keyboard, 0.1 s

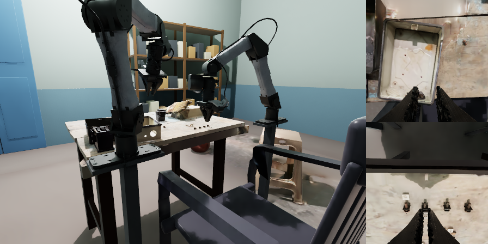R 119 199 909, -2 100 1, -79 -1 -61, 8. L -137 60 795, -21 93 30, 84 1 54, 22. Camera 245, 0 23 97, 100 0 0

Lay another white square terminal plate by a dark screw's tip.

R> x8 L> x1
